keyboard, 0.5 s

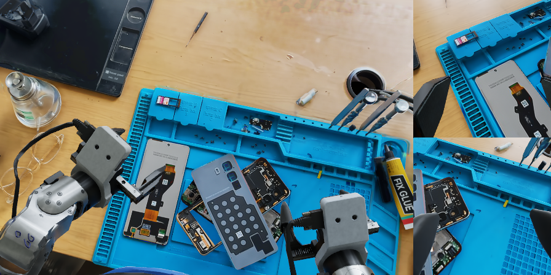R 153 642 97, -15 57 81, 99 1 17, 81. L -99 645 171, 55 56 62, 75 0 -67, 81. Camera 721, 0 96 29, 100 0 0

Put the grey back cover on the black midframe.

esc
